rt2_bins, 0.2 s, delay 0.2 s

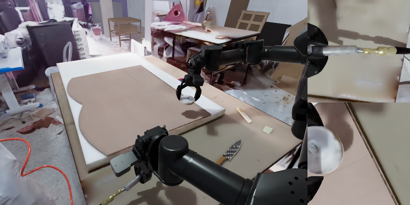R 533 -23 158, 10 6 -99, 76 65 12, 90. L 432 511 107, 25 -1 -97, 93 -27 24, 21. Camera 129 820 716, 52 -67 -53, -79 -61 0

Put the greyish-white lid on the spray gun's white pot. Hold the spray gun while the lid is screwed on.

0 120 128 135 128 123 147 137 129 105 128 131 127 128 255
